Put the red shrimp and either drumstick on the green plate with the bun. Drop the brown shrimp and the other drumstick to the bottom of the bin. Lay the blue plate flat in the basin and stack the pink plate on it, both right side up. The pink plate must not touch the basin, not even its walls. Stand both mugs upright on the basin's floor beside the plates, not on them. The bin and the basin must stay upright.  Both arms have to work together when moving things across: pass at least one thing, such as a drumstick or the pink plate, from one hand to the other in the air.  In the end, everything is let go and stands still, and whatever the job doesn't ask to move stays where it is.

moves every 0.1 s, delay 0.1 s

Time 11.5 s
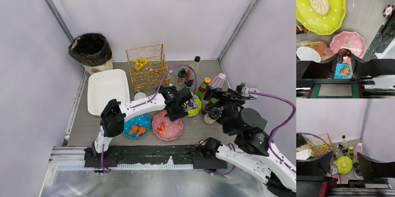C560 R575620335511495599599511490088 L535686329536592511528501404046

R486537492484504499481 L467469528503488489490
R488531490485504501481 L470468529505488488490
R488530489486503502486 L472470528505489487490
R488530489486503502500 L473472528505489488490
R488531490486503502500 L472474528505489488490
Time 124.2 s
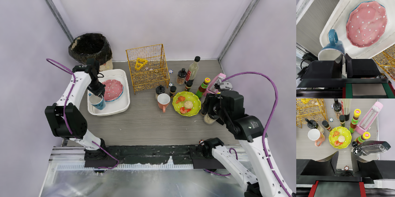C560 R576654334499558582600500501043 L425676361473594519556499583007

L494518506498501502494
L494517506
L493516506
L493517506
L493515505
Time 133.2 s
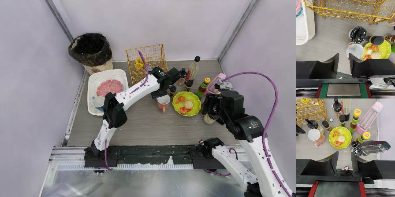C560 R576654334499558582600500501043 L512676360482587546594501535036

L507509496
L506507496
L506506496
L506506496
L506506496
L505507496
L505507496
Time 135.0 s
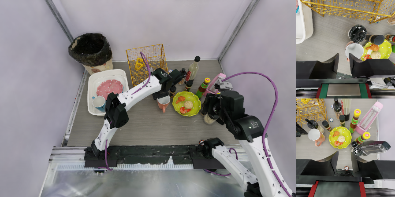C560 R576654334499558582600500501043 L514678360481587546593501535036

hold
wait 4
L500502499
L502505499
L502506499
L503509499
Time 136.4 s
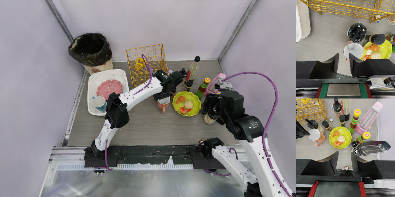C560 R576654334499558582600500501043 L515680359482587546593501536036

L501513499
L501513499
L500513499
L500513498
L501511499
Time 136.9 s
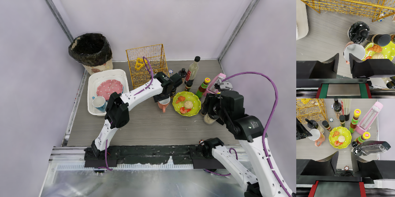C560 R576654334499558582600500501043 L515684359481587545593502536036

L501510499
L501509499
L500510499
L500509498
L500509498
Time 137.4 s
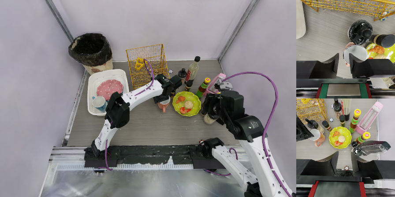C560 R576654334499558582600500501043 L515688359481587545593502536036

L501508499
L500508498
L500504498
hold
hold
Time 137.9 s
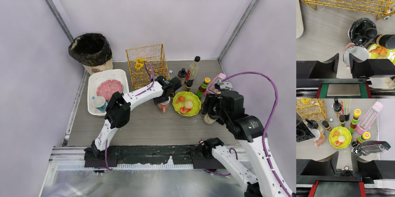C560 R576654334499558582600500501043 L515691359481587545593502536036

L499499498
L499500498
L499499498
L500497499
L499497499
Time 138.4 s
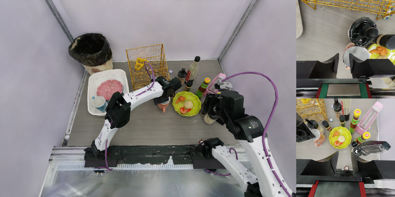C560 R576654334499558582600500501043 L515692359481587545593502536036

L499497499
L499497498
L499497498
L499497498
L499497499
L499497499
L499497499
L500496499
L500496499
L500496499
L500496499
L499496499
L499496499
L499496499
L500496500
L500495500
L500495500
L500495500501501499464
L500495500501501499464
L500495500501501499476
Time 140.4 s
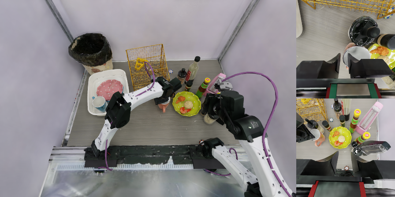C560 R576654334499558582600500501043 L515692359481587545593502536016

L498498498499501500494
L498497499499501500494
L498497499499501500494
L498497499
L498497499
L498484493
L498471488
L488453487500505500494
L479437489500509499494
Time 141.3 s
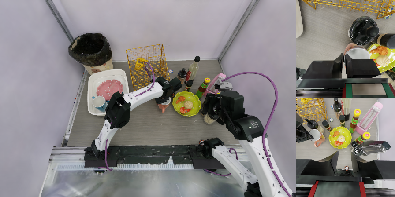C560 R576654334499558582600500501043 L515692359480587545593502536007

L472431497502513497494
L466431503502515495494
L461445507502515496494
L458463509500516499494
L460477509499518500494
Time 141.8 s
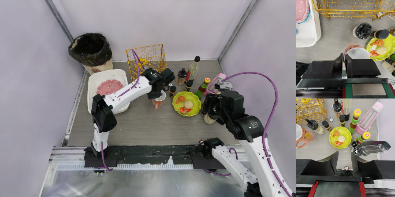C560 R576654334499558582600500501043 L503671356486587548597502524007

L467482510500519498494
L470480511501520496494
L471476513503521494494
L472474514504521493494
L471475515504521493494
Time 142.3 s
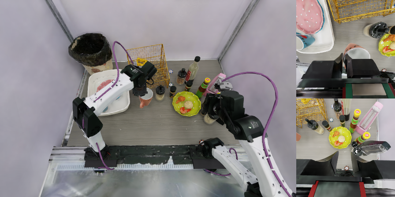C560 R576654334499558582600500501043 L485667358491589545600506506007

L472477515503522494494
L473478515503522494494
L473480515503523494494
L472481514504523494494
L472484514504524494494
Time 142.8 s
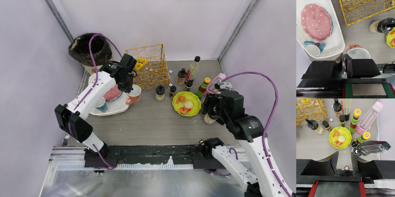C560 R576654334499558582600500501043 L469662361501590544599504488007

L472488514505524494494
L472493515505524494494
L473498515505525494494
L474502516506524494494
L476505517507524494494
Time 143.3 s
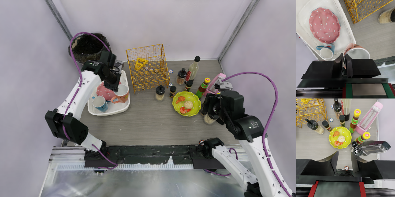C560 R576654334499558582600500501043 L452662363510591540595502470007

L486514516508521494494
L495520515508518493494
L506524514509514493494
L511521515509510493494
L512514518510507493494
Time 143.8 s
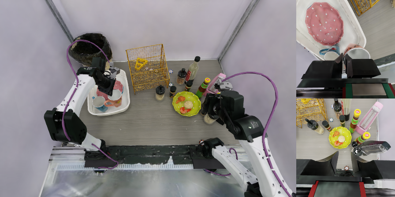C560 R576654334499558582600500501043 L443674362517592534590500456007

L511502519511505493494
L511498519511504493494
L511498517510504493494
L510500515509504494494
L510500514508504494494
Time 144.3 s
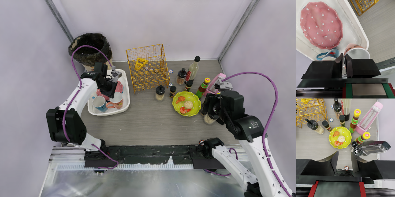C560 R576654334499558582600500501043 L443681363518591536589501454007

L510499514508504494494
L510498514508503494494
L510498514508503494494
L510497513507503494494
L509494514507503494494
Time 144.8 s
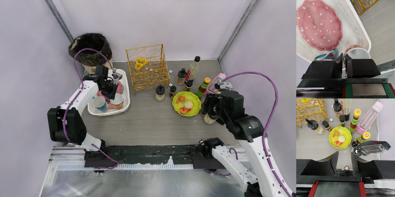C560 R576654334499558582600500501043 L443685363519591537588501453007

L509492514507503494494
L509491513507503494494
L510491512506503494494
L509491511506503494494
L509491511506503494494
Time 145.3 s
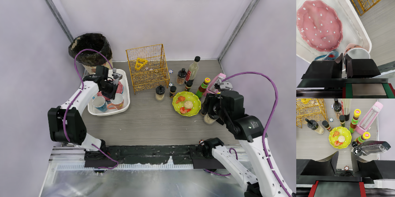C560 R576654334499558582600500501043 L443685363519591538588501453007

L509491512506503494494
L509491511506503494494
L509491511506503494494
L509491511506503494494
L509491511506503494494
L509491512506503494494
L509491511506503494494
L506492509505502496494
L504493506504502497494
L503494505503501497494
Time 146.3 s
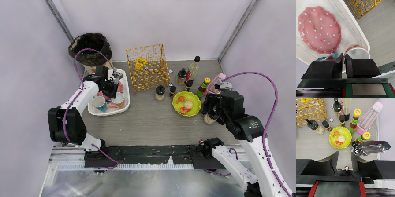C560 R576654334499558582600500501043 L445685365522589540588500452007

L503494505503501497494
L503494505502501498494
L503494505502501498494
L503494505502501498494
L503495505502501498494
L503494505502501498494
L503494505502501498494
L503494505502501498494
L503494505502501498494
L503503504502501498494
L504511503502501498494
L503519503502501498494
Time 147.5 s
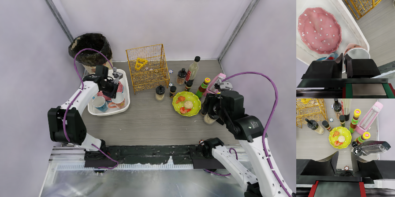C560 R576654334499558582600500501043 L445685365523589540587499452007

L503527501
L502520502
L502511505
L502504506
L502504505
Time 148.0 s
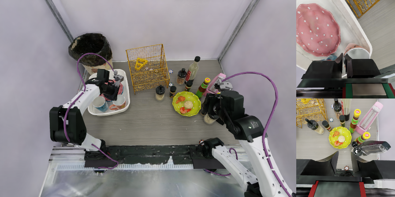C560 R576654334499558582600500501043 L446690365524588541587499451007

L502505503
L502505502
L502506501500500499522
L501506501500500499522
L501506501500500500520
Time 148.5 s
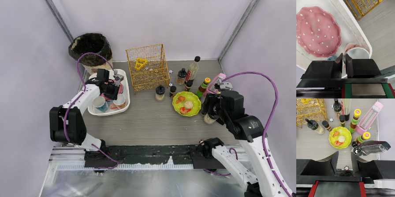C560 R576654334499558582600500501043 L446690366524587542587500451007

L500507498
L500508496
L499508496497500500500
L499508496497500500500
L499494496497500500500
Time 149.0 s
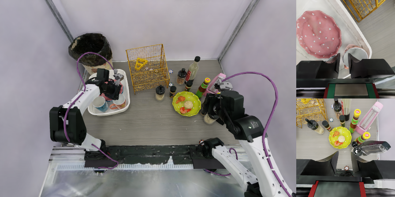C560 R576654334499558582600500501043 L446689367525586544587500451027

L499479496497500501500
L498456494497500501500
L498437492
L497443484500494500500
L496458474502489500500
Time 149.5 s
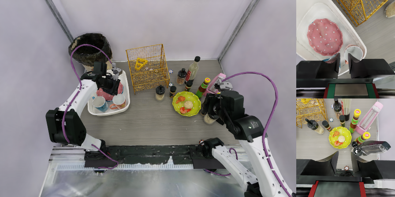C560 R576654334499558582600500501043 L447675369526584548587501451027

L495481468503482499500
L493492470504477499500
L494500473506474498500
L494499480509472498500
L492497484511471497500
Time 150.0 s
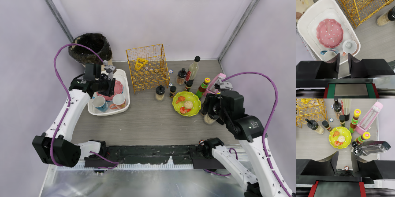C560 R576654334499558582600500501043 L446663360520578560593503464027

L491493486513470497500
L490493488514469497500
L489494487515469497500
L488494487515468497500
L486494487515467498500
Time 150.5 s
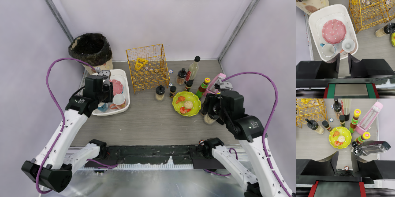C560 R576654334499558582600500501043 L446657351505563577600502492027

L486497494510473499500
L486502501506479500500
L485507505501484501500
L488510505499488502500
L491510505499491502500
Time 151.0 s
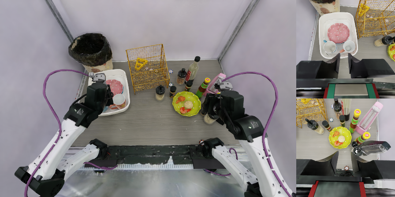C560 R576654334499558582600500501043 L445653347492554584599498511027

L492511505498493503500
L493511504498494503500
L493511504498494503500
L493511504498494503500
L493511504498494503500
L493511504498494503500
L493511504498494503500
L494510504498495503500
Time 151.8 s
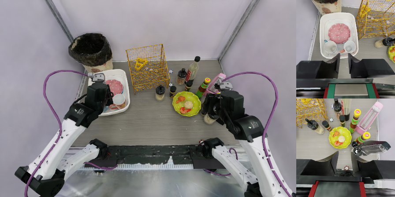C560 R576654334499558582600500501043 L445654347490553584599498513027

L496506503499496502500
L498502502
L499499501
hold
hold
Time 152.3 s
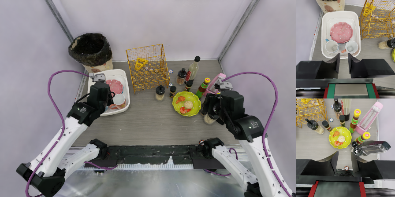C560 R576654334499558582600500501043 L443656348485555583598501517027

hold
hold
hold
hold
hold
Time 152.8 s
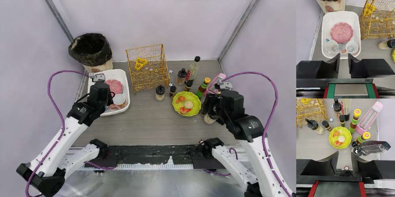C560 R576654334499558582600500501043 L443656348485554583598501518027

hold
hold
hold
hold
hold
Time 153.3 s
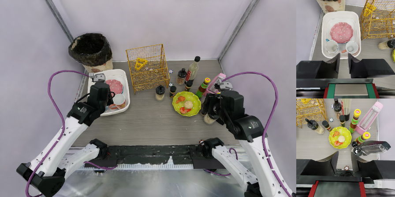C560 R576654334499558582600500501043 L443656348484554582598501518027

hold
hold
hold
hold
hold
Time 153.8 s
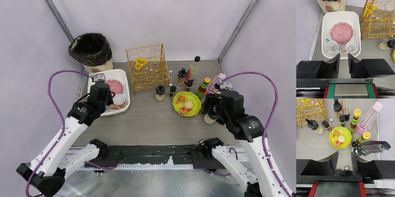C560 R576654334499558582600500501043 L443656348484554582598501518027

done
